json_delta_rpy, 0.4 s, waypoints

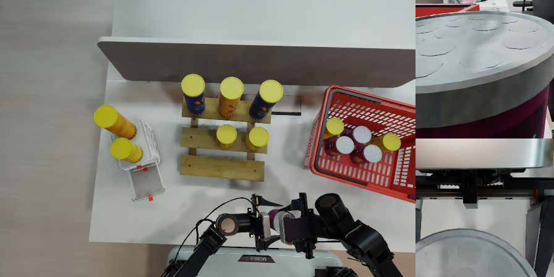R 220 -30 291, -5 60 -80, 100 7 -1, 67. L 219 -34 245, 8 -100 -5, -100 -8 1, 87. Camera 315 193 1079, 19 1 -98, 4 -100 -1

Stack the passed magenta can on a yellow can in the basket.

{"right": {"position": {"x": 50.0, "y": -90.6, "z": 49.5}, "rotation": {"roll": -1.4, "pitch": 0.1, "yaw": -21.1}, "grip": 0.29}, "left": {"position": {"x": 7.4, "y": 74.4, "z": -2.0}, "rotation": {"roll": 0.0, "pitch": 0.1, "yaw": 4.9}}}
